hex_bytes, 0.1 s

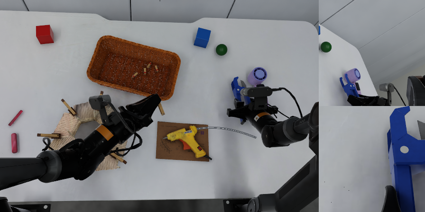R 347 818 365, -6 68 73, 100 -2 9, 44. L 30 593 262, 70 7 71, 42 -84 -34, 6. Camera 862, 7 92 38, 100 -7 0

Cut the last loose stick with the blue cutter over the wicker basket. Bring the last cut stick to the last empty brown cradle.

7DA80D82380380281690F800800800800800800FFF
